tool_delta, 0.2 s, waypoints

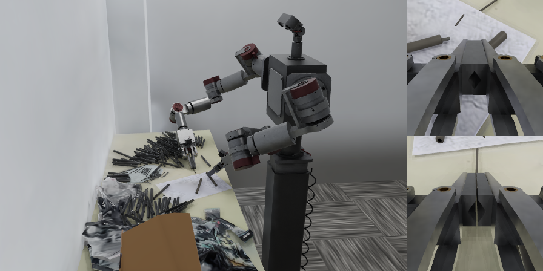R -53 839 1871, 24 61 -75, -95 0 -31, 1. L 32 828 1762, -63 70 33, 46 0 89, 0. Camera 856, 0 34 94, 100 0 0

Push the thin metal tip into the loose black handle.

R508500494500500500499 L500500500
